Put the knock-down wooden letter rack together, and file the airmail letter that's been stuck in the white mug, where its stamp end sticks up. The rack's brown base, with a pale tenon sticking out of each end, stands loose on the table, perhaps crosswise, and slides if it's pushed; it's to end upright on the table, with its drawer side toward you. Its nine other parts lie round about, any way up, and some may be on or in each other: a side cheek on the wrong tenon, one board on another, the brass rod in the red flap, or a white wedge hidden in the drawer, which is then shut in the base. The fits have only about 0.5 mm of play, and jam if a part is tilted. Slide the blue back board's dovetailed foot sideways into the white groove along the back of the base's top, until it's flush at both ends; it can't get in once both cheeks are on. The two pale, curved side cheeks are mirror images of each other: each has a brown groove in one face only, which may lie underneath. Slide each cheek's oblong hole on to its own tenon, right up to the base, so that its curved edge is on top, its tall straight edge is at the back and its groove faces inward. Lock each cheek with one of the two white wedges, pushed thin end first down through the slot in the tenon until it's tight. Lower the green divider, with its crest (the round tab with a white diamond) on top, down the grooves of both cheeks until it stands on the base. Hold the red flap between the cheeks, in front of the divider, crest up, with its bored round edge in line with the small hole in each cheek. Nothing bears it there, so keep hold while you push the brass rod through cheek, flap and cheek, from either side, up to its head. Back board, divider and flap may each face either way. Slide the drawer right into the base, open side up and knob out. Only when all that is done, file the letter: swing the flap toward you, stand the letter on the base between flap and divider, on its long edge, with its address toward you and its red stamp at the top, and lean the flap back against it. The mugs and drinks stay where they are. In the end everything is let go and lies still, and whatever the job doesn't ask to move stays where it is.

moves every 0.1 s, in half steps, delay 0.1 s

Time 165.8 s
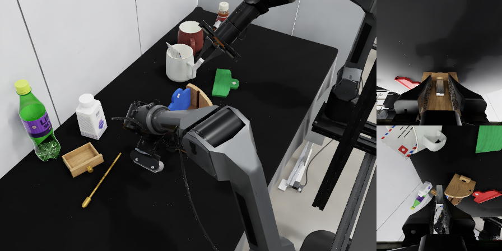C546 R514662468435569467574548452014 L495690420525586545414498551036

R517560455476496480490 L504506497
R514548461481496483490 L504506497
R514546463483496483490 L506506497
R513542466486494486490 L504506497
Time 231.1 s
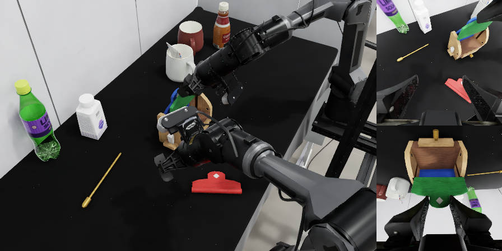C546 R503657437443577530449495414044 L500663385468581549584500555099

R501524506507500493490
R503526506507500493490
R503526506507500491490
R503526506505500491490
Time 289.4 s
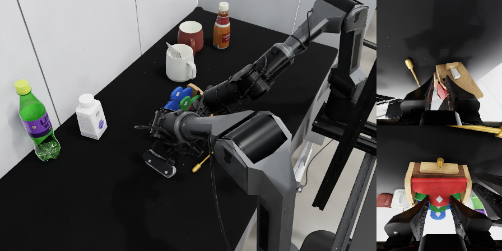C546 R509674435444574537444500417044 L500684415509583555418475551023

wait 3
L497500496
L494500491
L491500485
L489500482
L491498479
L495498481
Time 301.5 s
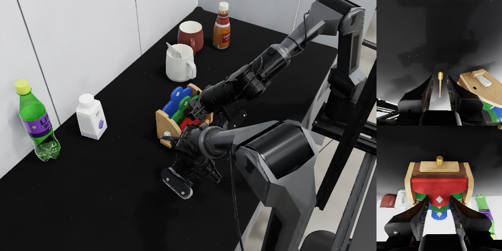C546 R508674436447575540439500420044 L511691400504590544425474561029

L501516508
L501516508
L501512506
L501508506
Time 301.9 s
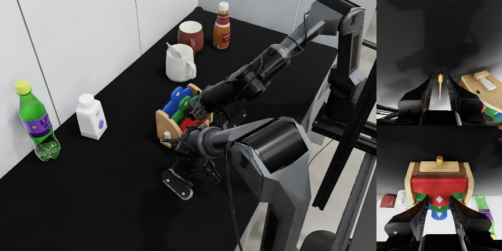C546 R508674436447575540439500420044 L511694401504590544425473561029

L501512504
L500512502498502500492
L502510502498502500492
L500510500498502500495
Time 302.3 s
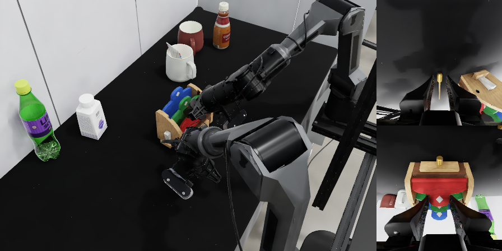C546 R508674436447575540439500420044 L511694402504589545426473561021

L500510500
L500510498
L500510498
L500508498498500500479
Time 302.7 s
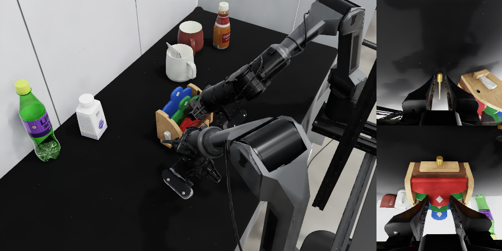C546 R508674436447575540439500420044 L511694402504589545426473561021

L500508498498500500479
L498506498498500500490
L497506496498500500489
L499506496498500498489
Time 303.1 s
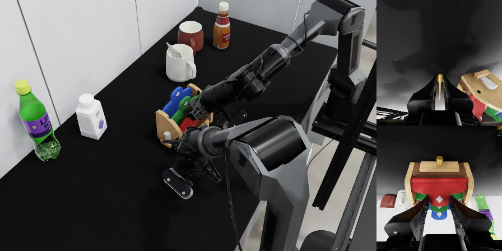C546 R508674436447575540439500420044 L511694402504589545426472562011

L499506496
L499506496
L499506496
L499506496
L499506496
L499506496
L499506496
L499506496
L499506496
L499506496
L499506496
L499506496
L499506496
L495494497
L491484495500498500490
L483476483
L477466473
L463458459
L458454454
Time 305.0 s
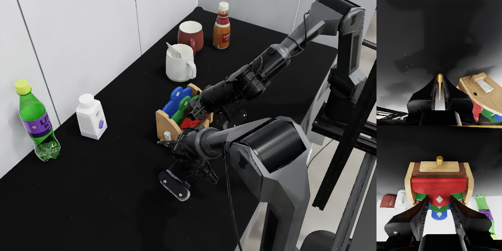C546 R508674436447575540439500420044 L508693398504590543425474561011

L448452454507502503490
L442454455509504505490
L431456461511504506490
L423458466513502508490
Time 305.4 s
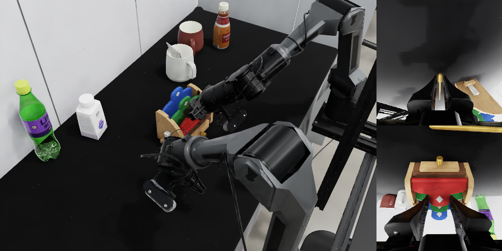C546 R508674436447575540439500420044 L499690389504590544425474561011

L438460480513502508490
L438466480516500510490
L432468479516500512490
L432468481516500512490
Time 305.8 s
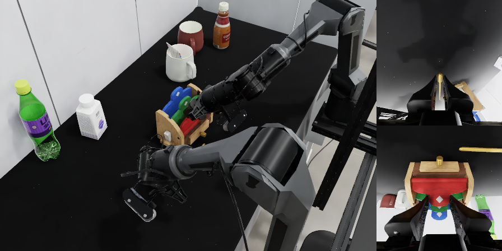C546 R508674436447575540439500420044 L489688385500588548426468559011

L432468483516500514490
L439468486516500514490
L448470490514500512490
L465470496512500510490
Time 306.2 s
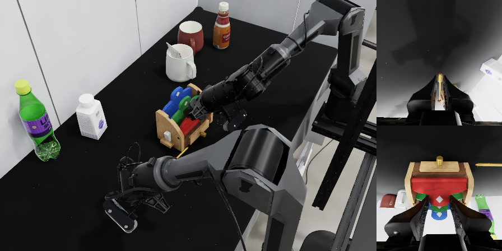C546 R508674436447575540439500420044 L478688380494584553427460556011

L470472501510500511490
L470472503510500511490
L468472503510500511490
L468472503510498511490
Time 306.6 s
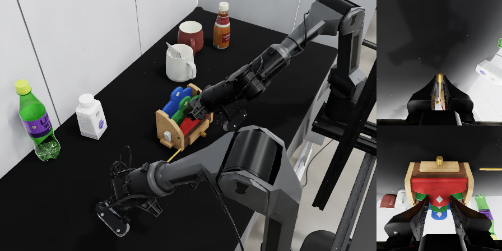C546 R508674436447575540439500420044 L475688379492583555429456555011

L473472510510498511490
L478472516508498511490
L485474519508498511490
L489474520508498509490
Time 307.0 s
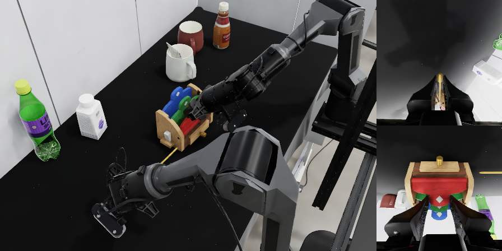C546 R508674436447575540439500420044 L473687380490582557429454553011

L495474519507500507490
L498476514505500503490
L498476511
L497476509505500503490
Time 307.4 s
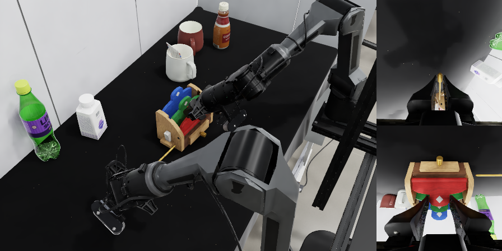C546 R508674436447575540439500420044 L472687382488581558430452553011

L497476507505500503490
L495476507505500505490
L495476507505500503490
L495478505505500503490
L497480505
L499486504
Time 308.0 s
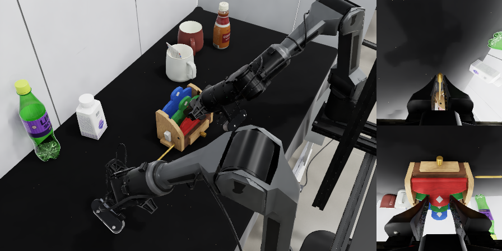C546 R508674436447575540439500420044 L472685382487580558430451552011

L500492502
L500496502
hold
hold
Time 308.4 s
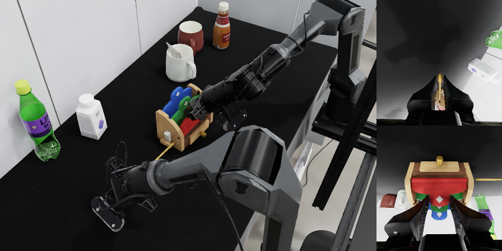C546 R508674436447575540439500420044 L472685382487580559431450552011

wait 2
L500500502
L503500504
L505500507
L508498509500502500490
L508500509
L507500507
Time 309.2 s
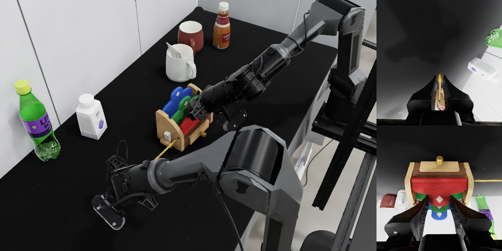C546 R508674436447575540439500420044 L472684383487579559431450552011

L505500505
L503502504
L502504502
L502504502
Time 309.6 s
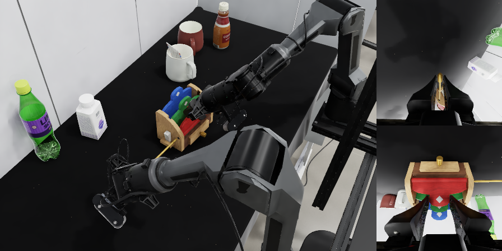C546 R508674436447575540439500420044 L473684384487579560431450552011

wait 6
L502502500
hold
L502502502500502500490
L505502503
L505500505
L507500507
